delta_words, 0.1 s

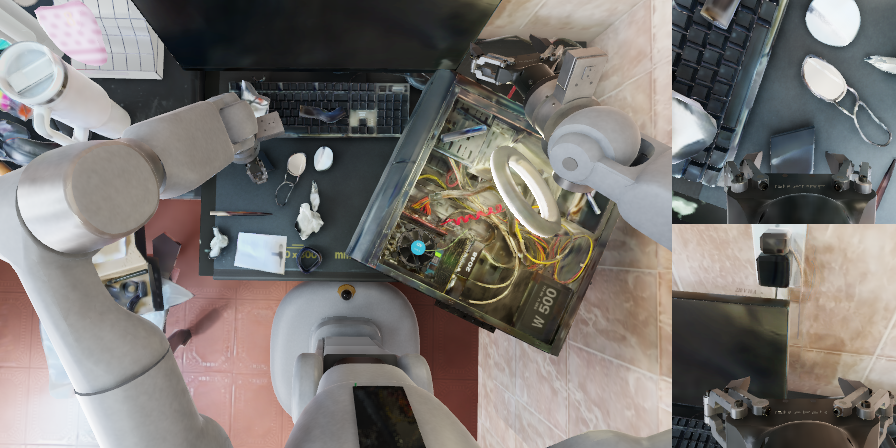R 300 660 357, -11 59 80, 99 -1 14, 102. L -167 959 200, 1 100 -1, 34 -1 -94, 77. Camera 971, 2 100 5, 100 -2 0

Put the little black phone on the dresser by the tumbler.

L away 1 tipaway 0 close 3
